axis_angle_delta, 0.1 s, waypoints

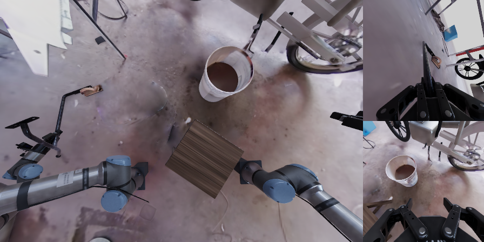R 378 -483 607, 46 -1 -89, -1 -100 0, 88. L 354 1011 137, 80 -20 -56, 42 -47 78, 24. Camera 364 79 941, 4 -2 -100, -4 -100 2

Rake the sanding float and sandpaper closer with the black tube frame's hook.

left position: 1.9 0.3 1.4; rotation: -0.55 -0.46 0.70 0.4; gripper: 0.0
